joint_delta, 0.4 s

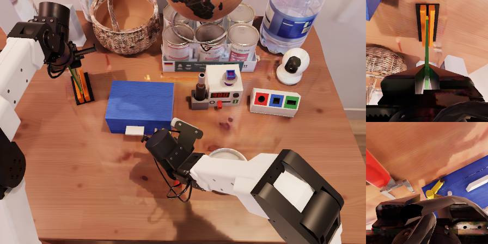R joints 50 121 68 4 29 60, 371 37 34, 74 16 -66, 17 90 41, 24. L joints -3 121 111 -51 -11 -21, 522 316 163, 49 20 -85, -37 93 0, 5. Camera 4 -3 778, 49 1 -87, 3 -100 1

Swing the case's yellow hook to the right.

L500500486514501499495
